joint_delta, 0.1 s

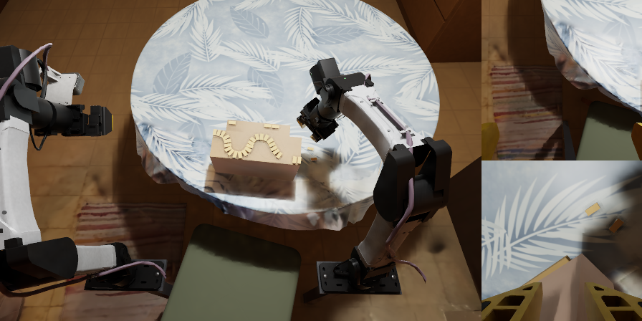R joints 15 103 88 -60 -4 65, 380 -195 138, 24 14 -96, -73 -63 -27, 29. L joints 13 77 98 -83 8 11, 279 354 305, 48 -2 -88, 1 -100 3, 93. Camera -112 -23 841, 48 3 -87, 2 -100 -2

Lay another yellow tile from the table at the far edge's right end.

R480521479517507627501 L500500500500500500501
